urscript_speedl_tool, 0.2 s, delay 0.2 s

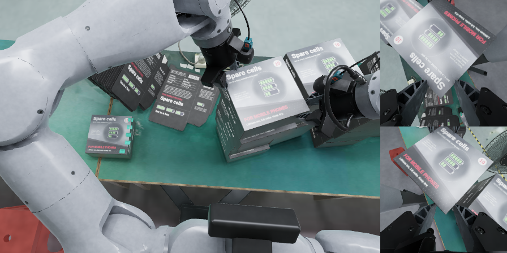R 253 521 221, -33 91 24, 48 -6 88, 32. L 91 525 303, 35 93 -10, -45 8 -89, 46. Camera 960, 0 94 33, 100 0 0

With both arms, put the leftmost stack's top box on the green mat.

speedl(in_tool([0.167, -0.096, 0.070, 0.00, 0.00, 0.00]), a=5) # right
rq_move(166) # right
speedl(in_tool([-0.169, 0.095, -0.074, 0.00, 0.00, 0.00]), a=5) # left
rq_move(114) # left
